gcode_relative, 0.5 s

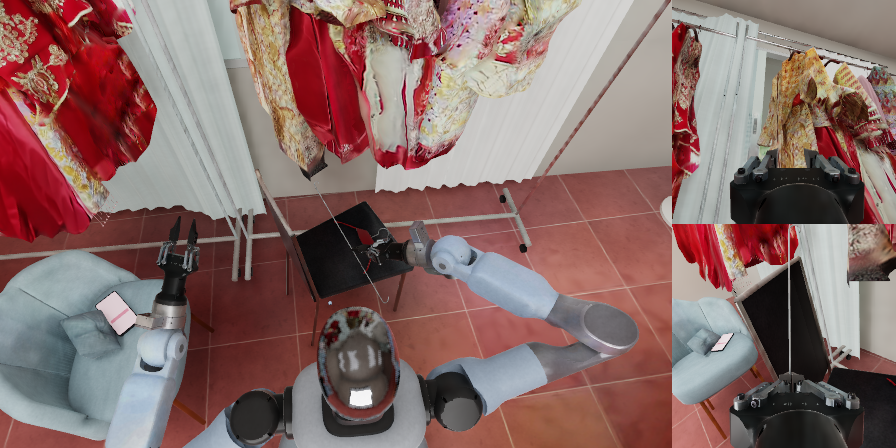R 444 -49 861, 42 77 -48, 77 -58 -26, 3. L 401 357 1120, 80 -26 54, -31 -95 0, 35. Camera -161 35 1872, 57 -3 -82, -8 -100 -2

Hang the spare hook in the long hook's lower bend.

T1 G91 G1 X16.4 Y42.4 Z132.8 A11.9 B-12.1 C6.1 S0.0
T2 G91 G1 X14.9 Y-45.6 Z6.5 A-0.1 B0.0 C-10.0 S34.3
